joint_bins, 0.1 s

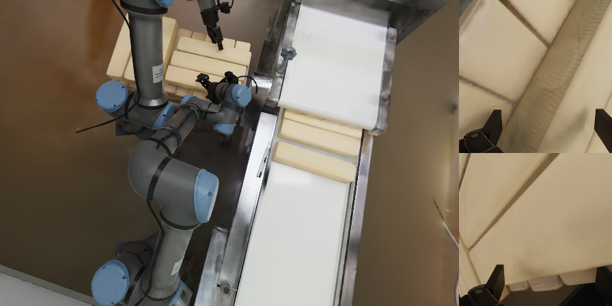R joints -26 -145 -77 -30 132 32, 314 428 10, -49 51 -71, 41 -58 -70, 87. L joints -23 -122 -103 -75 64 53, 409 638 8, 22 -59 -78, 26 -73 63, 88. Camera 343 -76 969, 7 19 -98, 99 -9 6

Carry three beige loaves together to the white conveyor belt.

129 126 130 129 128 130 254 128 128 128 128 128 128 255
